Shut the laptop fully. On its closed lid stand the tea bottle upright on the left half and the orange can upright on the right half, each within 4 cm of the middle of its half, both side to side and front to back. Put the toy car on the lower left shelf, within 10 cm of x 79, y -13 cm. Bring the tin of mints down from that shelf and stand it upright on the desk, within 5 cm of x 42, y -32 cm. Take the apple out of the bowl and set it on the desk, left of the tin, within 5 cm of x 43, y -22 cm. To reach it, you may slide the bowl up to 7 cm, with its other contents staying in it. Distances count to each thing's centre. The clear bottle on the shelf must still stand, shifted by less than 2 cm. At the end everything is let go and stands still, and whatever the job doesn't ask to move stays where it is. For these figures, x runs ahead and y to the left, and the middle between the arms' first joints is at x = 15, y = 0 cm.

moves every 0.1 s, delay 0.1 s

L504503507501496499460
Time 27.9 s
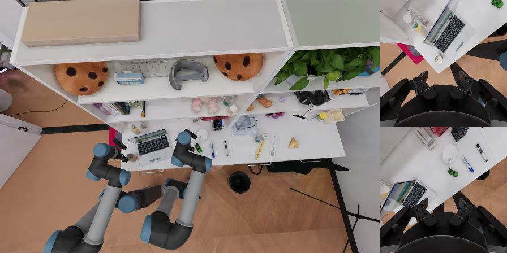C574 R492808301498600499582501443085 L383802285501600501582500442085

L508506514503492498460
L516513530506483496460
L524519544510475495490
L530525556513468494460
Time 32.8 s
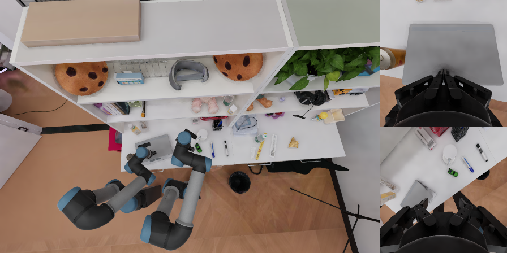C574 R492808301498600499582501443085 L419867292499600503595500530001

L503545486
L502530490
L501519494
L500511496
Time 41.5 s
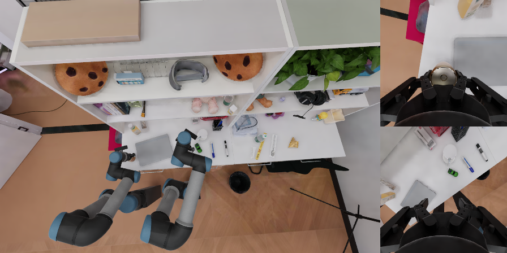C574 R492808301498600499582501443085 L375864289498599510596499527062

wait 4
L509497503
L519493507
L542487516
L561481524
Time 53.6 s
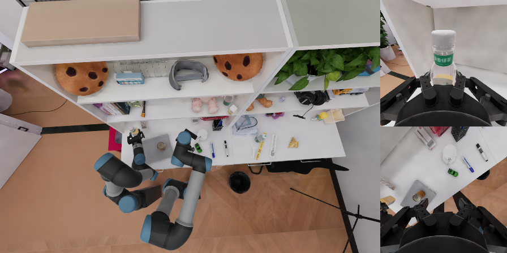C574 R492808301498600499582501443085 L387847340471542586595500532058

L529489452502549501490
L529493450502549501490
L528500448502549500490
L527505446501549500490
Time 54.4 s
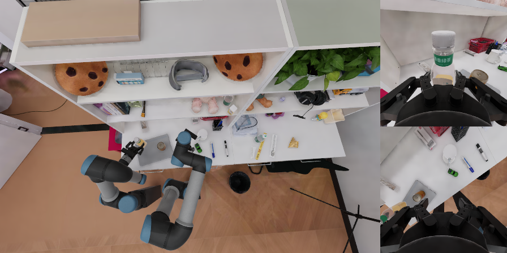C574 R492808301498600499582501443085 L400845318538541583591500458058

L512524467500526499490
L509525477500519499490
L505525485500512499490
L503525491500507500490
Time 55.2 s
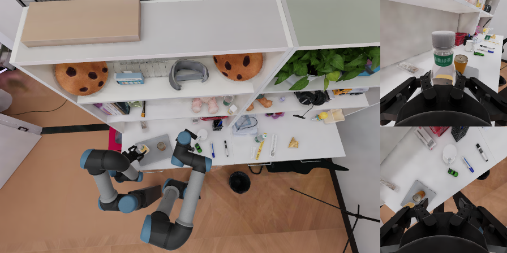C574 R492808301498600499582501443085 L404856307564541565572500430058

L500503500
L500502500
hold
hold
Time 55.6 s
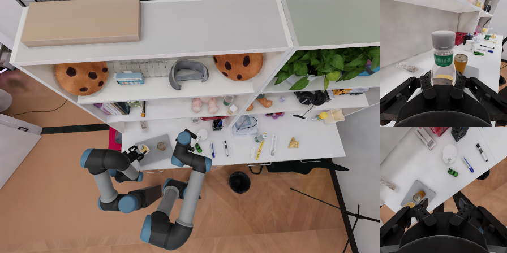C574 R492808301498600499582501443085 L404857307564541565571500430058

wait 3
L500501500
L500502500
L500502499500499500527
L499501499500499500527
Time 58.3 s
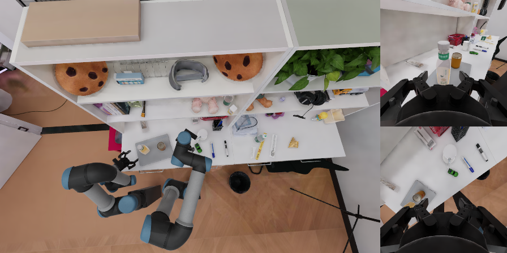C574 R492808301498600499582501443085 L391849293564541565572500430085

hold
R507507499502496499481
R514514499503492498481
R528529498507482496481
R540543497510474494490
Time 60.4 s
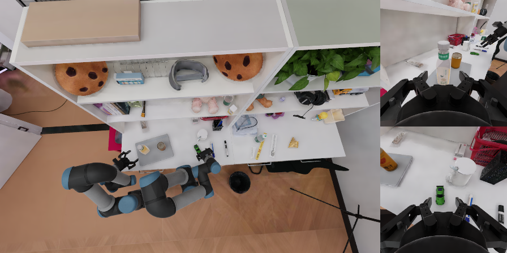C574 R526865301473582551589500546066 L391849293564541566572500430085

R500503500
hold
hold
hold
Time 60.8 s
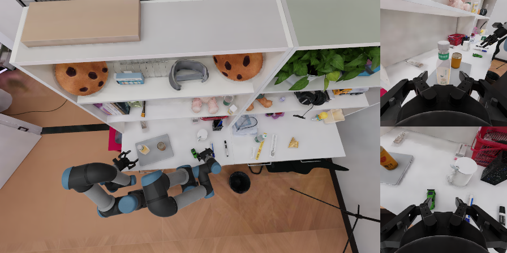C574 R526866301472581551588500548066 L391849293564541566572500430085

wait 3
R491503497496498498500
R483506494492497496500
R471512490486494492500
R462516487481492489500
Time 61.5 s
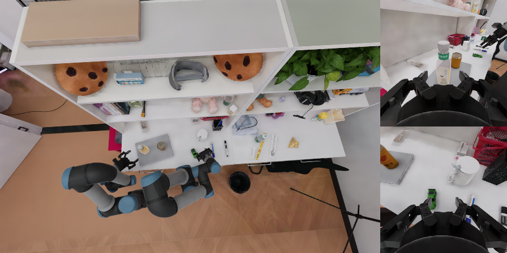C574 R524867300473583549587500549066 L391849293564541566572500430085

R462520489482492489500
R466523492484493490500
R474525497489495492500
R481527501493496494500
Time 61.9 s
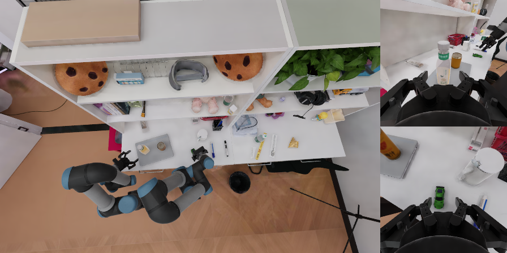C574 R516871298477591535584501554066 L391849293564541566572500430085

R486528505496498497500
R489529507498498498500
R491528507
R492526507
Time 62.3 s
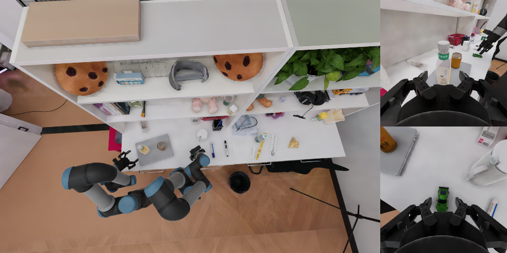C574 R512878299479593530583500556066 L391849293564541566572500430085

R494519505
R496513503
R498507502500500500460
R499503501500500500460
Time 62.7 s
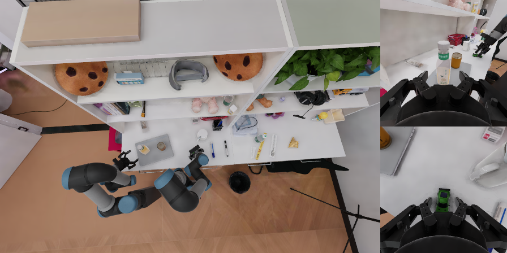C574 R510883300480593530582500557066 L391849293564541565572500430085

R499501500499500500460
hold
R500499499499500500460
R500499500500500500460
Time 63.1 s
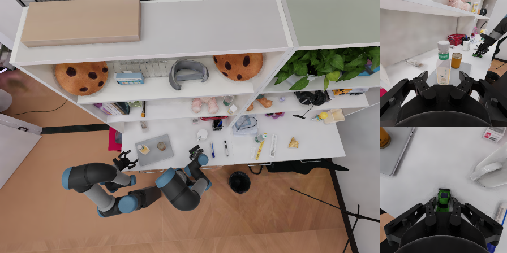C574 R510884300479593530583500557039 L391849293564541565572500430085

R501489500500500500465
R501479500500500500465
R501472501500500500465
R501469501
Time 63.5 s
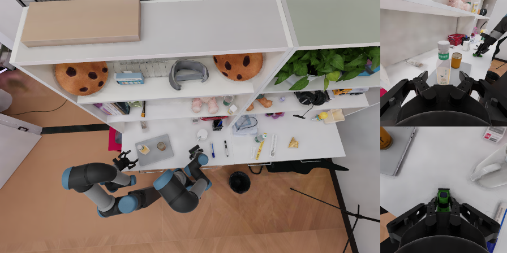C574 R510882300479593529582501557035 L391849293564541565572500430085

R502475501
R501483501
R502490501
R502494501
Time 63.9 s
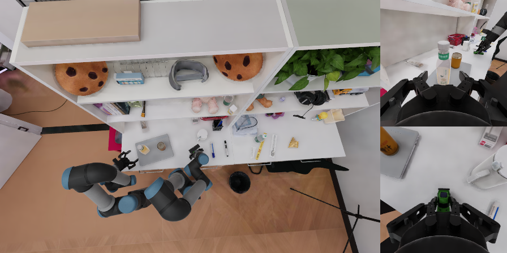C574 R510876300479593529582501557035 L391849293564541565572500430085

R502496501
R502497501
R502498501
hold
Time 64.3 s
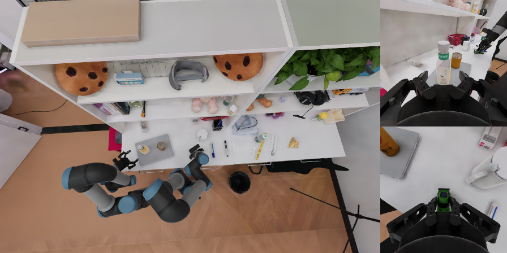C574 R510875300479593529582501557035 L391849293564541565572500430085

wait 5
R496490502500501500490
R493479505500502500490
R486455511501505500490
R481434516501507500490
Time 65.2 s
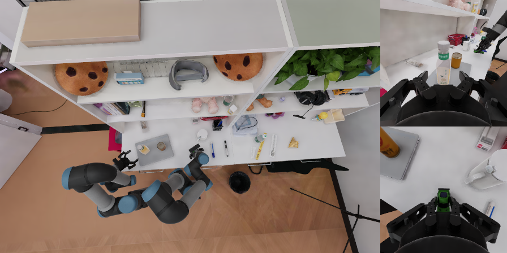C574 R510873301480593530583500556035 L391849293564541565572500430085

R475416522501509500490
R471404525501510500490
R467398529501511501490
R465395532501511501490
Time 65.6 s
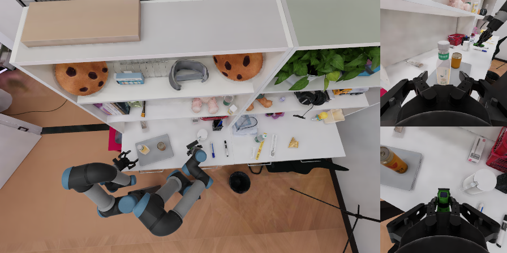C574 R505855306482593532587500550035 L391849293564541565572500430085

R463395536501512501490
R462395539501512501490
R460398544501513501490
R459400548501513501490
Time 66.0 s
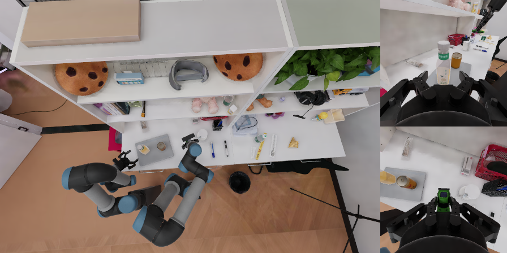C574 R499833314484593534590500543035 L391849293564541565572500430085

R457406555501514501490
R455411561501515501490
R453421570501516500490
R452429577501516500490
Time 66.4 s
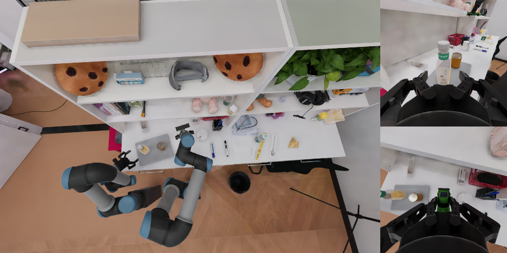C574 R488807328488592537595500531035 L391849293564541565572500430085

R451445585501516500490
R451458592501516500490
R455476588501515501490
R460490583501513501490
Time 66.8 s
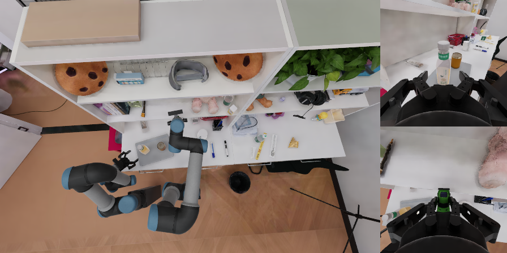C574 R479793345493592538598500519035 L391849293564541565572500430085

R469504566501510500490
R477513550500507500490
R484519534500504500490
R489521522
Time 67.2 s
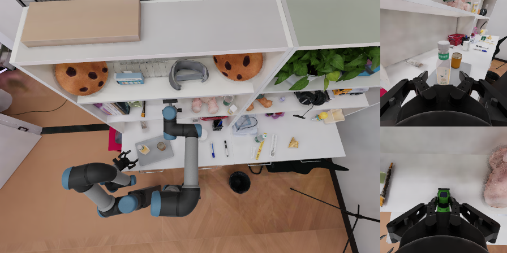C574 R470791365497592540600500508035 L391849293564541565572500430085

R493517513
R495512507
R497508503
R497506501
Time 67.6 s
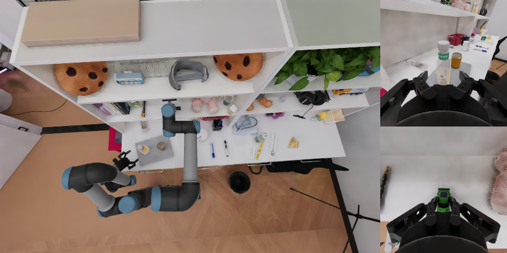C574 R469794369497592540600500507035 L391849293564541565572500430085

R498504500
R499503499
hold
hold
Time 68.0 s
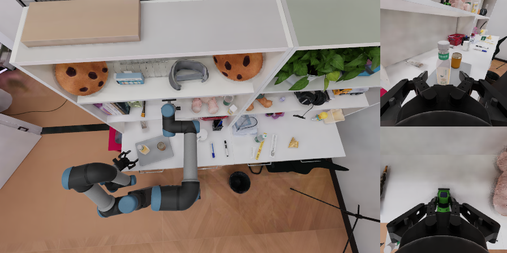C574 R468796369497592540600500507035 L391849293564541565572500430085

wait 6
R500498500
hold
hold
R500498500500500500531
R500498500500500500531
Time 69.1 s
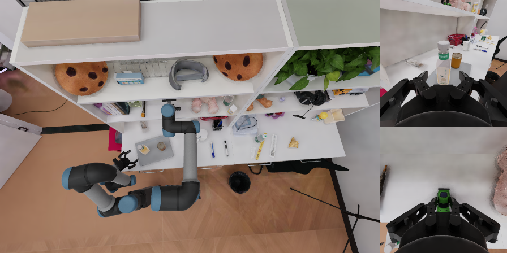C574 R468796369497592540600500507035 L391849293564541565572500430085

R500498500500500500531
R500498500500500500531
R500499500500500500530
R500499500500500500515
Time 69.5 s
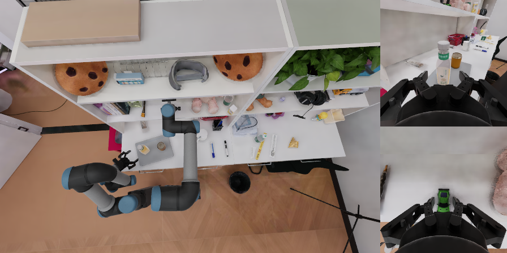C574 R468796369497592539600500507058 L391849293564541565572500430085

hold
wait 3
R500491496
R501482491
R502477474
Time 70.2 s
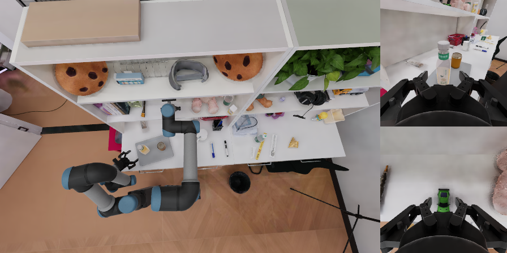C574 R468795369497592539600500507066 L391849293564541565572500430085

R504476459
R512479448501502500500
R520484441501504500500
R539487451502509500494
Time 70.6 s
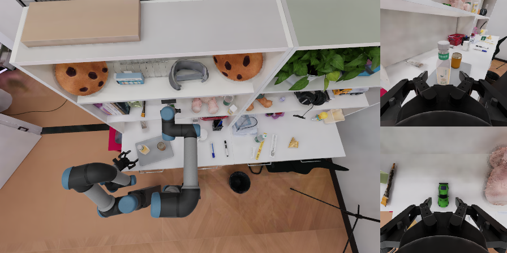C574 R469789362497592540600500507066 L391849293564541565572500430085

R556489464503513500494
R576489477504518500494
R592489487504522500490
R603488492505524500500
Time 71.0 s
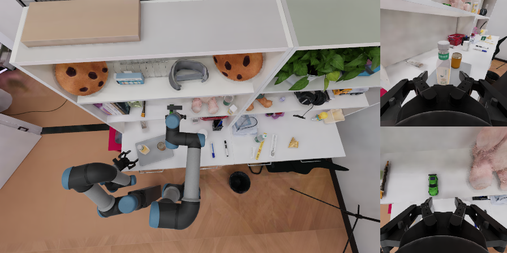C574 R481785351502591542600500497062 L391849293564541565572500430085

R610488495506526499500
R613487497507527499500
R615487498507527498500
R616487499507527498500
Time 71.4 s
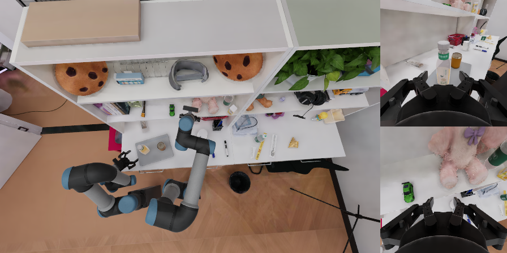C574 R507781350511588546597500476056 L391849293564541565572500430085

R616487500507526497500
R616488501508526497500
R616488502508525496500
R608489503508523495500
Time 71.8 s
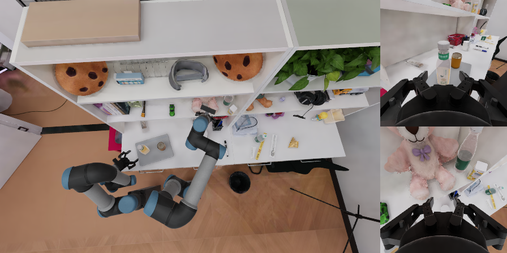C574 R534778350523585547590500456056 L391849293564541565572500430085

R600490504508521495500
R580492504507517496500
R563495504505513496500
R542497503504509498500
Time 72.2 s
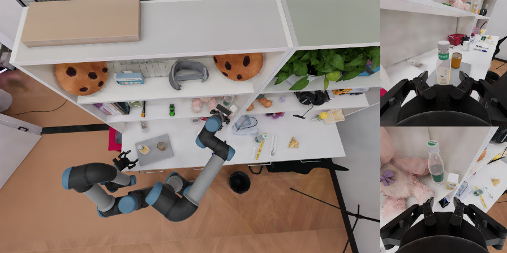C574 R558775351535581548581500441056 L391849293564541565572500430085

R526499502502505499500
R515501501501503499500
R508502501
R504502501
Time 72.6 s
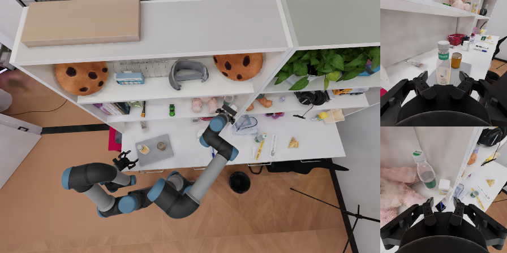C574 R565774351539579548578500437056 L391849293564541565572500430085

R503502501
R502503501
R501502500
hold
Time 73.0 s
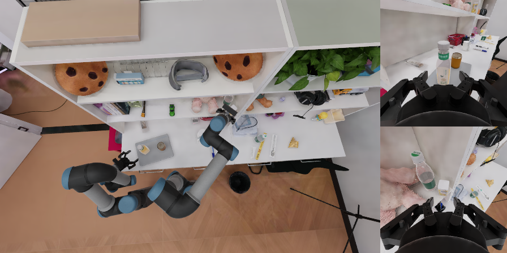C574 R566774351540579548577500436056 L391849293564541565572500430085

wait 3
R503508505500501501500
R507515510500502501500
R512525517500503501500
R516532523500504500500
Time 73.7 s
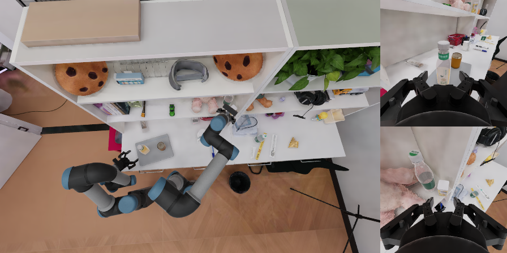C574 R567776352540579547576500435056 L391849293564541565572500430085

R516533523500503500500
R514531521
R513528518
R511526516
